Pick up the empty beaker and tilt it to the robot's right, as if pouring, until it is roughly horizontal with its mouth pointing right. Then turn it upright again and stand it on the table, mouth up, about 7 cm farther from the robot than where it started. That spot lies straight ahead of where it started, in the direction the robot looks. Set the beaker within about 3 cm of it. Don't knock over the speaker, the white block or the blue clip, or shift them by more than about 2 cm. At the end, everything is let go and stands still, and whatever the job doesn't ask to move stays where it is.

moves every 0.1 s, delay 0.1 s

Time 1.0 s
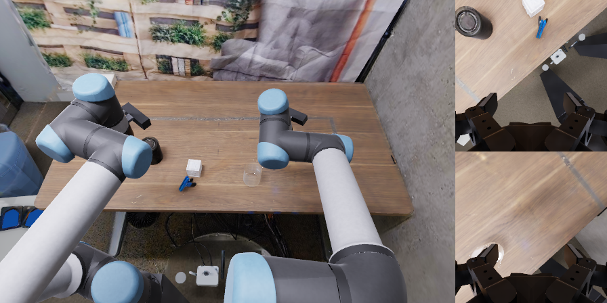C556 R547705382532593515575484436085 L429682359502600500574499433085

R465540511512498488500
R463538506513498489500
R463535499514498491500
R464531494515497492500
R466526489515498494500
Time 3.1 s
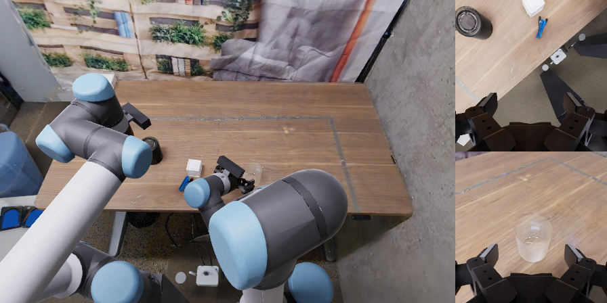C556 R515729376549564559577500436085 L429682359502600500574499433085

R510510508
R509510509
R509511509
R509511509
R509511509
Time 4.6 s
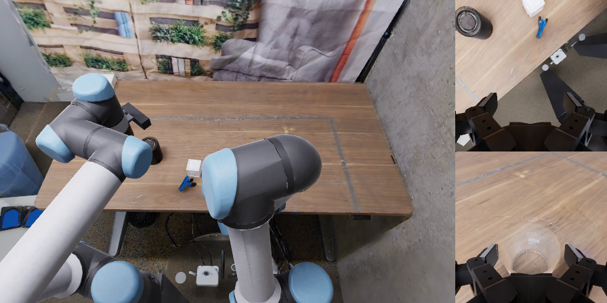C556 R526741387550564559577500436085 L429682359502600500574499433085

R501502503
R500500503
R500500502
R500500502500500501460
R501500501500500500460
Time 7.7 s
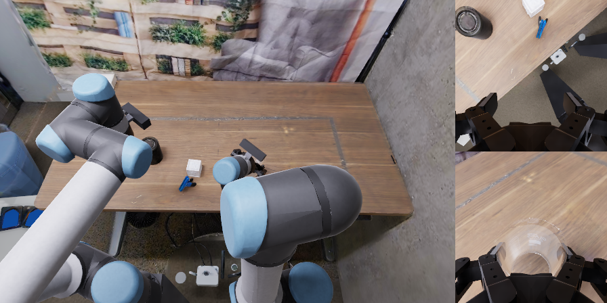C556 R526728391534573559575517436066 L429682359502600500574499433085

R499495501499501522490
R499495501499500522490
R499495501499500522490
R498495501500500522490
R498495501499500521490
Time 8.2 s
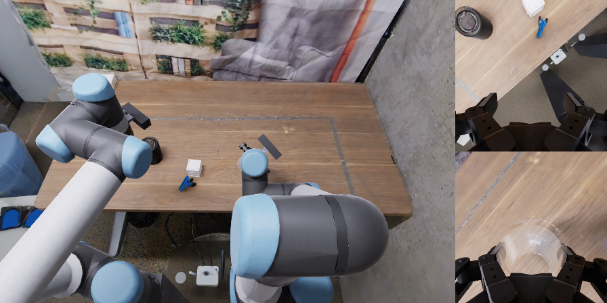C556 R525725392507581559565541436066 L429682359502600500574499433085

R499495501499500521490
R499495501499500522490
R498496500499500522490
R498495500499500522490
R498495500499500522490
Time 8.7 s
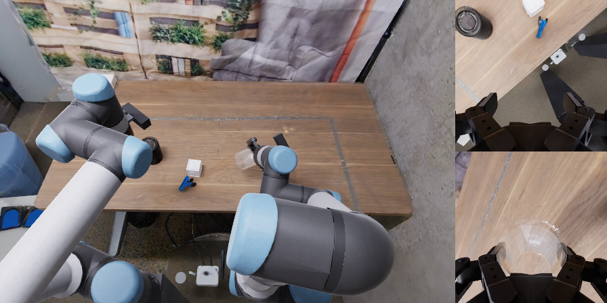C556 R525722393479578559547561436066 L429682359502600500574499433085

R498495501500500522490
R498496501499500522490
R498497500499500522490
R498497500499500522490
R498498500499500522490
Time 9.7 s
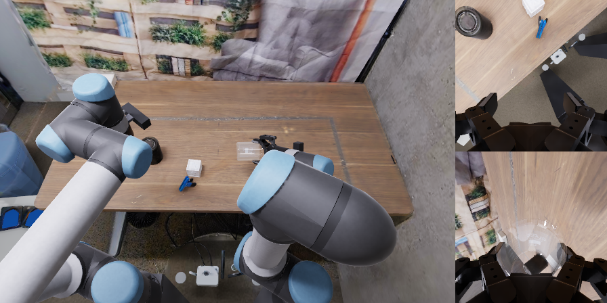C556 R524717395438551559503577436066 L429682359502600500574499433085

R499503498499500503490
R499503498
R499503498
R499502499
R499502499
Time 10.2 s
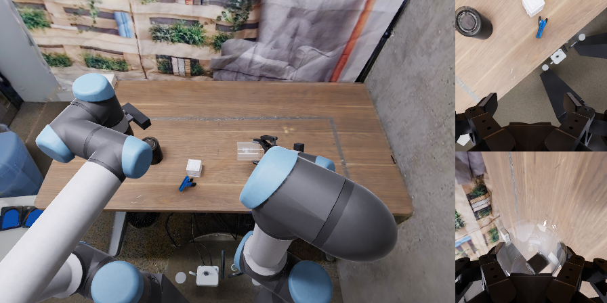C556 R524717395436549559500577436066 L429682359502600500574499433085

hold
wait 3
R500501501500500497490
R500501502500500494490
R500502505500500488490
R501501507500500484490
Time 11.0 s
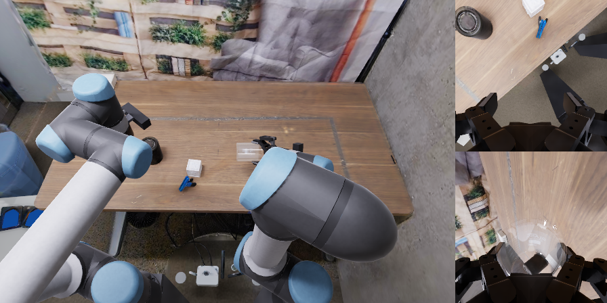C556 R524719395438553558504576435066 L429682359502600500574499433085

R501502510501500480490
R501503511501500479490
R501505512502500478490
R501505511501500478490
R502507511501500478490
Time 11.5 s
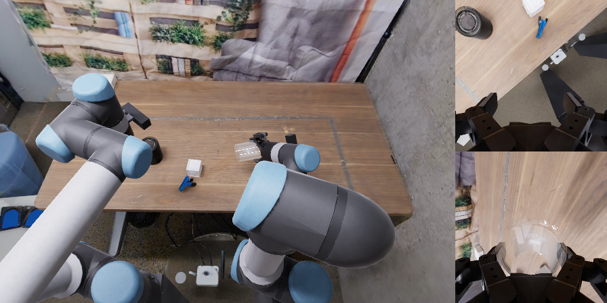C556 R524721398457569558527571435066 L429682359502600500574499433085

R502507510501500478490
R502508509501500478490
R501508508501500478490
R501509508501500479490
R501509508501500479490
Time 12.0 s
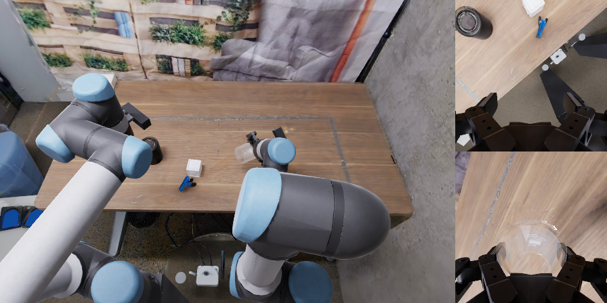C556 R525725402484580558550558435066 L429682359502600500574499433085

R501509507501500478490
R501509506501499478490
R501510505501499478490
R502510505501500478490
R501509505501500478490
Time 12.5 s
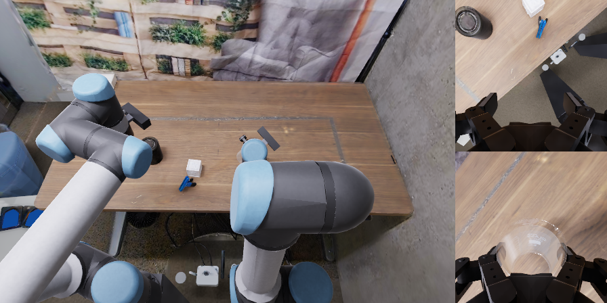C556 R525731404511581558567537436066 L429682359502600500574499433085

R501508505501500478490
R500504504501500486490
R500504503501500486490
R501504503501500485490
R500505502501500486490
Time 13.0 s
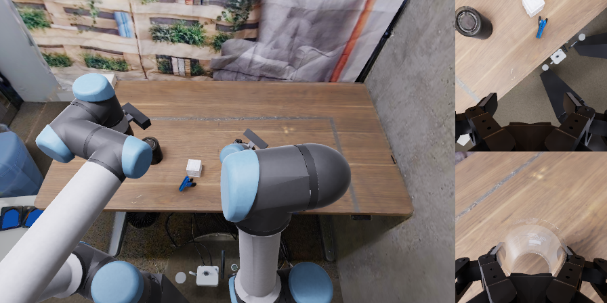C556 R526735405535573558575515436066 L429682359502600500574499433085

R501504502501500489490
R500504502501500490490
R500504503500500490490
R500503502500500492490
R500503502501500494490
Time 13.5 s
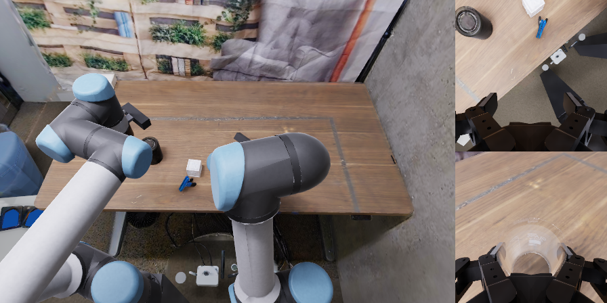C556 R526737405546567558576504435066 L429682359502600500574499433085

R499503502501499495490
R499503502501500497490
R499502502
R500503502
R500502502
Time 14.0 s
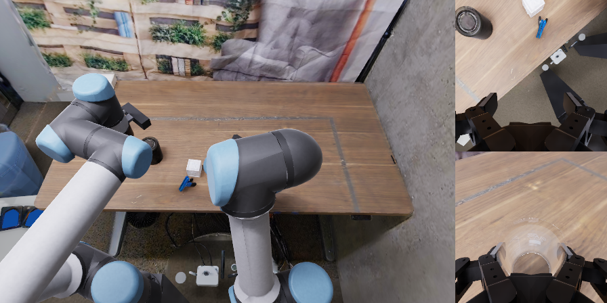C556 R526739405549564558576500435066 L429682359502600500574499433085

R499502502
R499501502
R500501502
R500501502
R500502502
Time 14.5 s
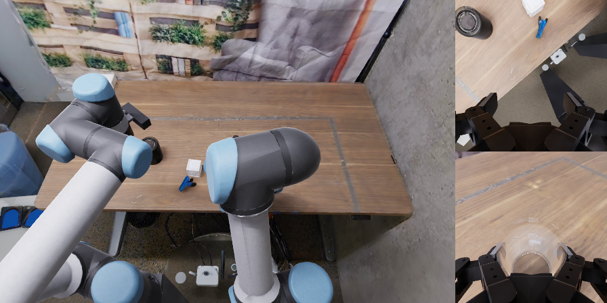C556 R526740405549564558576500436066 L429682359502600500574499433085

R500502501
R500501501
R500501501
R500502501
R500502501
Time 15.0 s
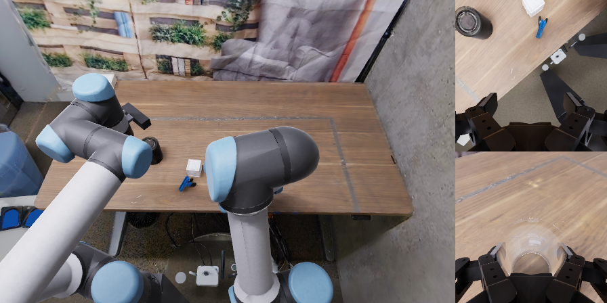C556 R526741405549564558576500436066 L429682359502600500574499433085

R500502501
R500501501
hold
hold
hold
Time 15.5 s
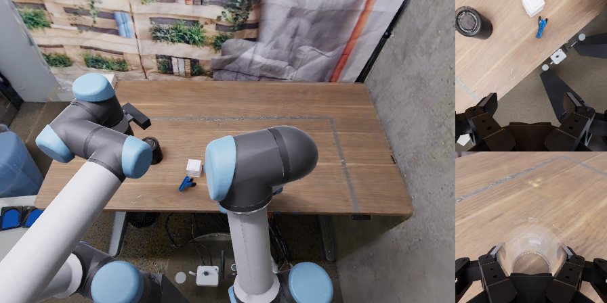C556 R526742405549564559576500436066 L429682359502600500574499433085

hold
R500501501500500500519
R500501501500500500519
R500500500500500500519
R500499500500500500513
R497495497
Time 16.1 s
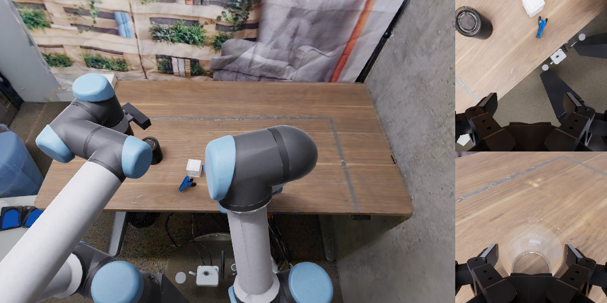C556 R526742406549564559576500436085 L429682359502600500574499433085

R494490493
R488478486
R484469480
R480460475
R478458473
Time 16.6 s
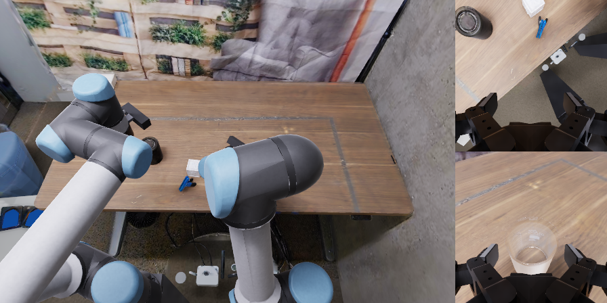C556 R522735400550564558576500436085 L429682359502600500574499433085

R480461475
R483466478
R490480487
R496490495
R500498500
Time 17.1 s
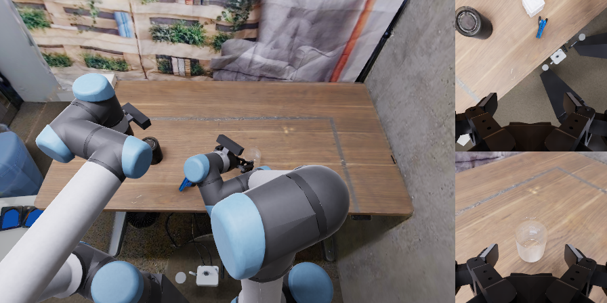C556 R514721391550564558576500436085 L429682359502600500574499433085

R500498500
R500498500
R500498500
hold
hold
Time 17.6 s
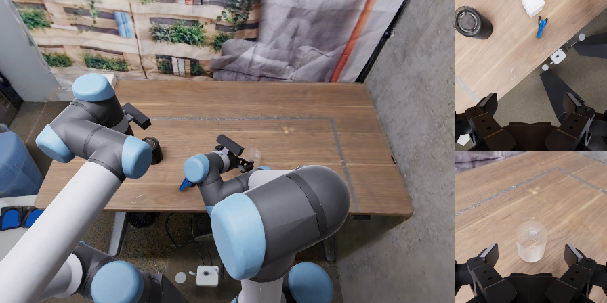C556 R514721391550564559576500436085 L429682359502600500574499433085

hold
hold
hold
hold
hold
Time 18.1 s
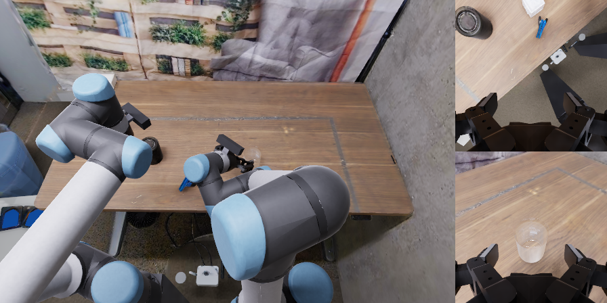C556 R514721391549564559576500435085 L429682359502600500574499433085

hold
hold
hold
hold
hold
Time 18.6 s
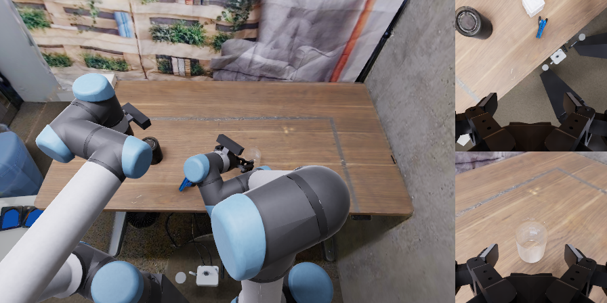C556 R514721391549564559576500435085 L429682359502600500574499433085

done
